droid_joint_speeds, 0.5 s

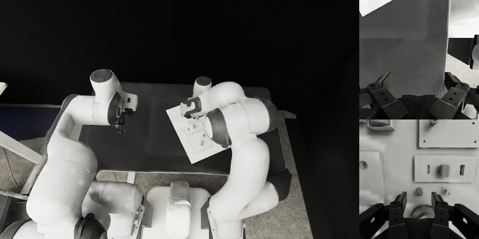R joints 17 23 -2 -128 1 152 123, 527 -117 57, 0 -1 -100, -43 90 -1, 42. L joints 0 -41 -1 -154 -1 113 45, 329 243 318, 1 0 -100, -100 0 -1, 85. Camera -122 -15 1177, 48 1 -88, 3 -100 1

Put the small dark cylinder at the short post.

[-0.01, 0.00, 0.01, 0.00, -0.01, 0.00, 0.00, 0.50, 0.00, 0.00, 0.00, 0.00, 0.00, 0.00, 0.00, 0.00]
